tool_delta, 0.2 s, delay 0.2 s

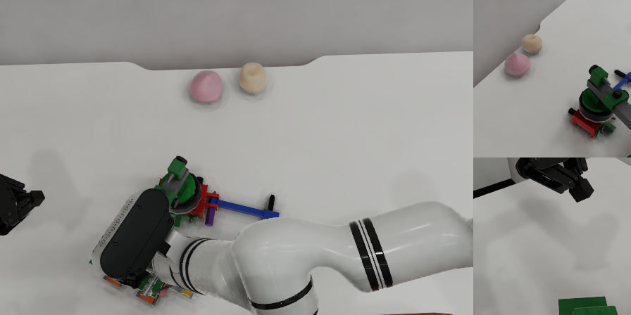R -152 662 182, -58 76 29, 45 0 90, 48. L -274 606 239, 57 74 35, 52 0 -85, 0. Camera 796, 0 90 45, 100 0 0

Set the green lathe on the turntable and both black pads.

R493500506500500500455 L500500500
